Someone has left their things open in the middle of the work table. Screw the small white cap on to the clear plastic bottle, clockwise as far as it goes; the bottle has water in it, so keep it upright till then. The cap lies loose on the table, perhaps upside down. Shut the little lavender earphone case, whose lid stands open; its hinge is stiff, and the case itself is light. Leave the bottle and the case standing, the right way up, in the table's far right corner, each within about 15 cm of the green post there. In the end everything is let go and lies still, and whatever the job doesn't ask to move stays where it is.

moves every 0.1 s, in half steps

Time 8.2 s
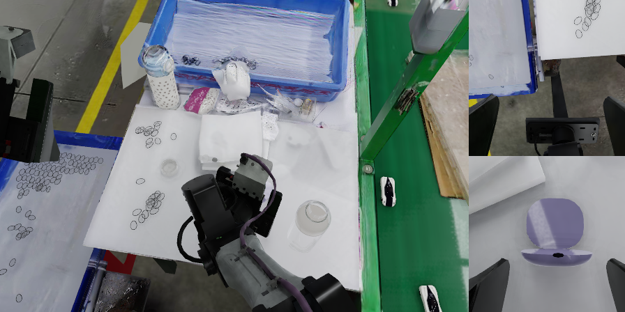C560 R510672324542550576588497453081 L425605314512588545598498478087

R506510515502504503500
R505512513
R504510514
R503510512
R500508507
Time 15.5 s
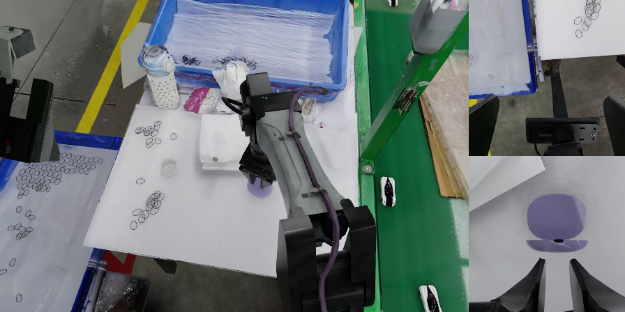C560 R512668331510598517587499451020 L425605314512588545598498478087

R505506509
R507518517
R510528522
R510532522
R508540525
R505546525
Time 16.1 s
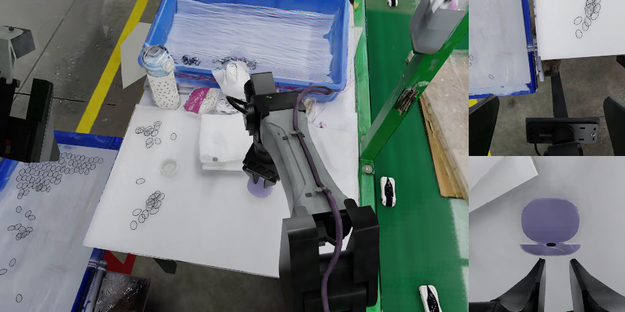C560 R514668331510598517587499451020 L425605314512588545598498478087

R504550526
R504554526
R503556524
R501558522
R503562524
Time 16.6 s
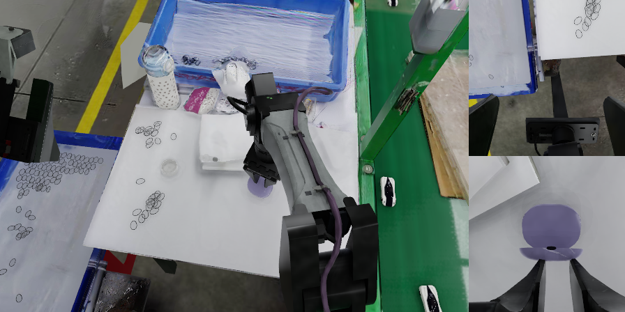C560 R514670332510598518588499452020 L425605314512588545598498478087

R502562520
R503560517
R502558515
R502558515
R502558515
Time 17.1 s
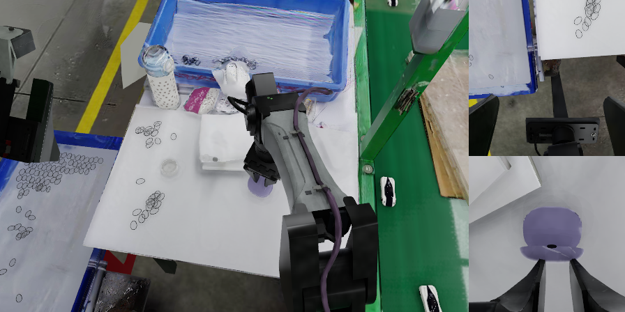C560 R515670333510598518588500452020 L425605314512588545598498478087

R502558515
R501552513
R500536507
R497516502
R497512499
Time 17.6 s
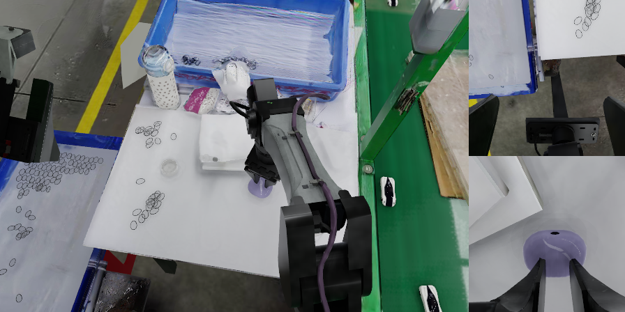C560 R515676335510598518587500451020 L425605314512588545598498478087

R497512499
R497512499
R497512499
R497512499
R497512499
R497512499
R497512499
R497512499
R497512499
R497492499507500496500
R496472498516500491500
R496472498528500484500
R500472500540500477500
R499472503546502471500
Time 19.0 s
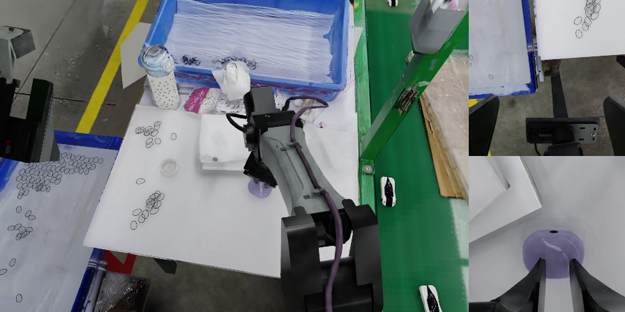C560 R515675334515594530588501452020 L425605314512588545598498478087

R499474505549502469500
R497474506550504471500
R497474506553504471500
R497474506551504472500
R497476506551504472500
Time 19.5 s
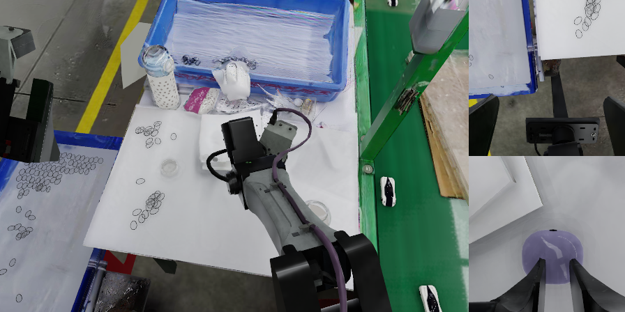C560 R515674334529579554588500453020 L425605314512588545598498478087

R499478505537504480540
R499480505522502487540
R499480505511500496540
R495474507510500497520
R494474506508500498514
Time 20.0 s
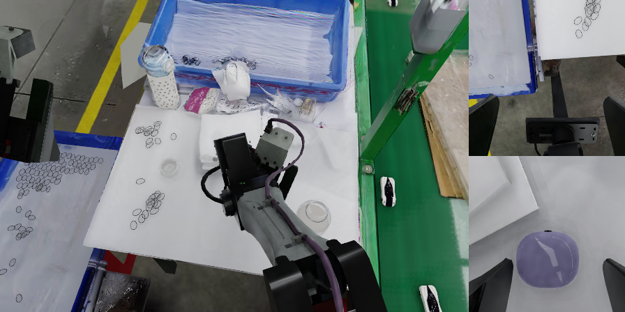C560 R516675333535570562588499452075 L425605314512588545598498478087

R493472509510500497500
R493474509508500498500
R492476507507500500500
R494478506507500500500
R497492506505500501500
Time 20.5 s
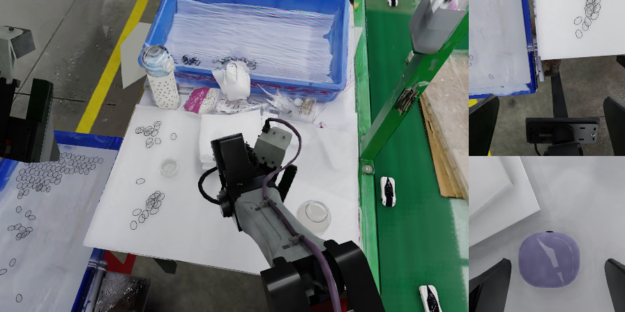C560 R515674334537568563588498452078 L425605314512588545598498478087

R497504506
R498514504
R500516500
R499522498
R499526498
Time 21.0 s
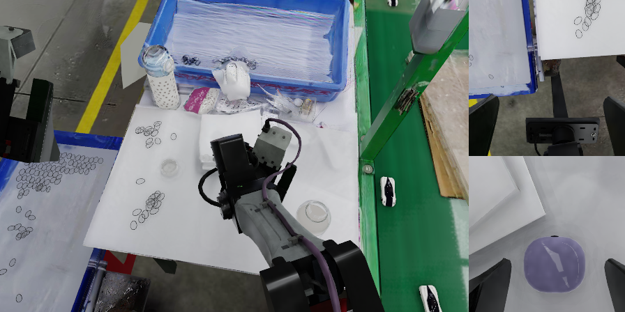C560 R515674335536566565587500452078 L425605314512588545598498478087

R500532496
R501538495
R500544493
R500544493
R500542493493500500500
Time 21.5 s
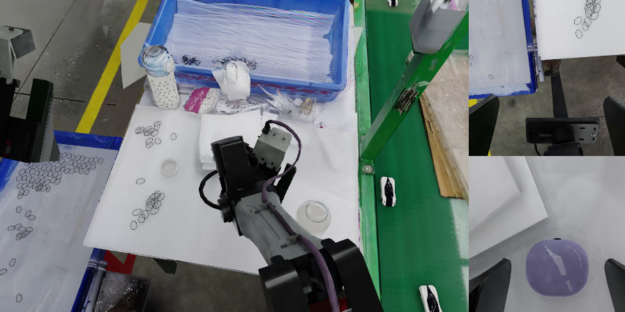C560 R515675335536565567587502452078 L425605314512588545598498478087

R502538492492500498500
R502534492493500500500
R501534490492500498500
R501534490492500498500
R501532490493500500500
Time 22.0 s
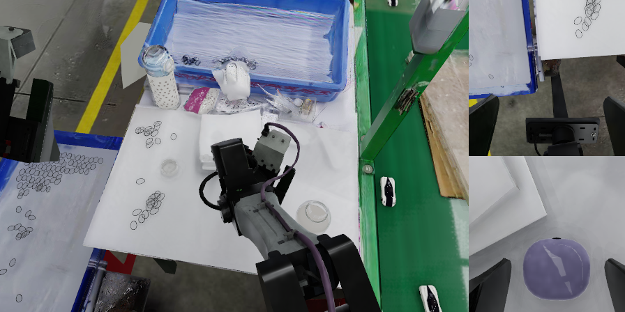C560 R515678335536566565587500452078 L425605314512588545598498478087

R500520493
R501506497
hold
hold
R498502501500500500460
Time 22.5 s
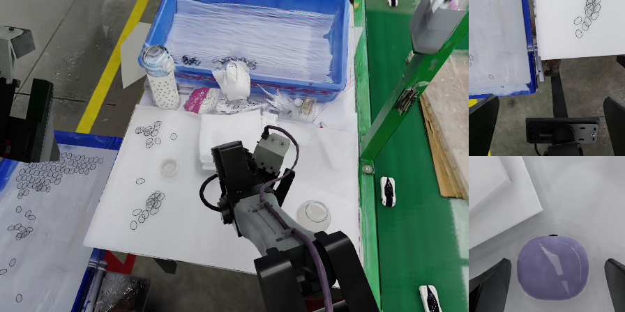C560 R515680334536567565587499452070 L425605314512588545598498478087

R498502501500500500460
R498502501500500500460
R500502500500500500460
R499502498500498500460
R500500500500498500460
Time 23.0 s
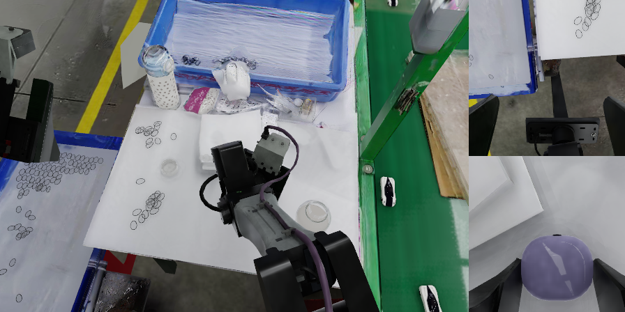C560 R515680335536567565587499452056 L425605314512588545598498478087

R510460506498502501490
R520418511498504501490
R546412527498512501490
R564412541503516501490
R585424545504522502490
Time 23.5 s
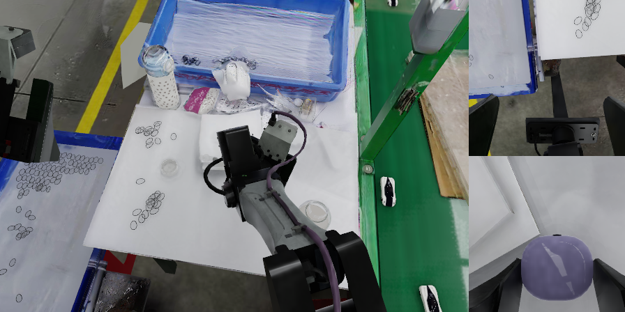C560 R520673339540567563585499447056 L425605314512588545598498478087

R567444528500516500490
R565456524498518501490
R568468525496520500490
R582470533496526500490
R569478522496522500490
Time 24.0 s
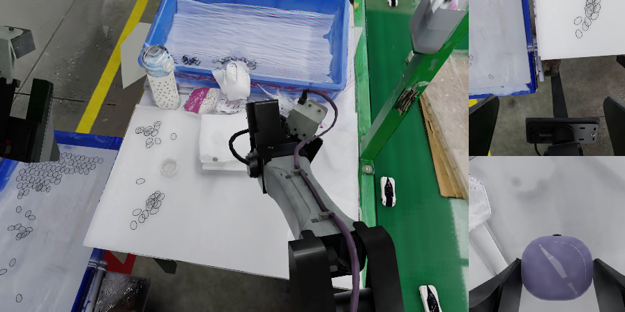C560 R532667347546566559578501438056 L425605314512588545598498478087

R572486520496524500490
R574492524495526499490
R584492537497530499490
R574490524499526498490
R574498519496526498490
